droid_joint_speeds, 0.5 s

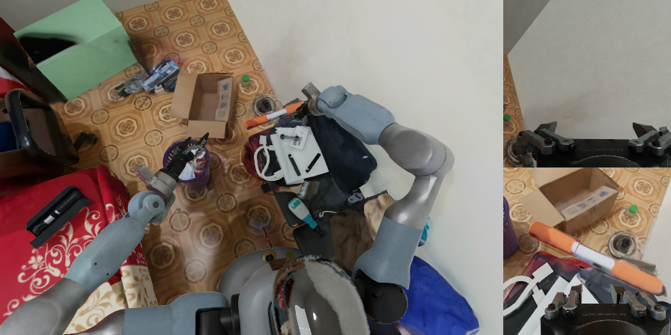R joints -120 -65 58 70 113 -27 -17, 705 -196 220, 41 23 -88, 63 -77 9, 40. L joints 74 25 -29 -121 -146 -11 14, 553 199 426, 81 -56 -18, -31 -67 67, 104. Camera 116 87 1230, 34 -5 -94, -16 -99 0

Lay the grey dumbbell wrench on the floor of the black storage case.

[-0.10, -0.26, -0.25, -0.30, -0.43, 0.08, -0.72, 0.62, 0.00, 0.00, 0.00, 0.00, 0.00, 0.00, 0.00, 0.00]
